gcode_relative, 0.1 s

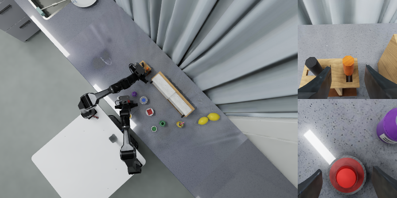R 294 133 38, 25 37 -90, 82 -57 -1, 55. L 554 211 137, 81 4 -59, 5 -100 0, 42. Camera 358 -55 1299, 6 7 -100, 75 -66 0

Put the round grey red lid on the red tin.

T1 G91 G1 X-0.7 Y-1.3 Z1.8 A0.0 B0.0 C0.0 S56.2
T2 G91 G1 X0.0 Y0.0 Z0.0 A0.0 B0.0 C0.0 S41.6
